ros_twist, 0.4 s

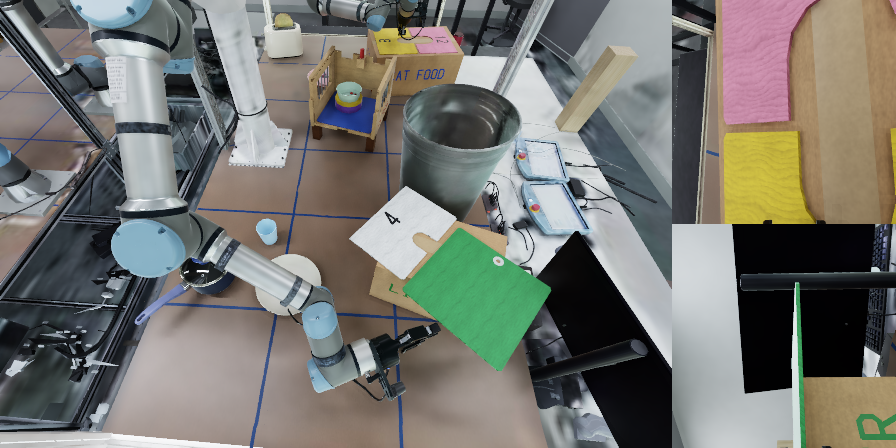R 647 -906 222, 91 41 1, 1 0 -100, 24. L 663 658 267, 0 63 -78, 5 -78 -63, 30. Camera 413 -1126 991, -3 57 -82, 100 5 0

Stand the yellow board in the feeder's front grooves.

right_twist: {linear: {x: 0.000, y: 0.000, z: 0.000}, angular: {x: 0.00, y: 0.00, z: 0.00}}
right_gripper: {position: 0.024}
left_twist: {linear: {x: -0.008, y: 0.001, z: -0.032}, angular: {x: 0.00, y: -0.01, z: 0.00}}
left_gripper: {position: 0.030}
